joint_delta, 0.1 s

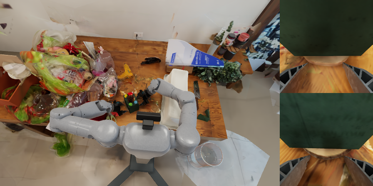R joints -17 -76 -19 -55 44 -10 60, 386 79 17, -34 61 -72, 87 50 1, 59. L joints 5 -10 43 -112 -53 1 -14, 320 188 14, 35 -60 -72, -86 -50 0, 60. Camera -169 26 1181, 49 3 -87, 8 -100 1

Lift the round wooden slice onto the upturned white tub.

R499498499498498503497499 L500499499497500503503499
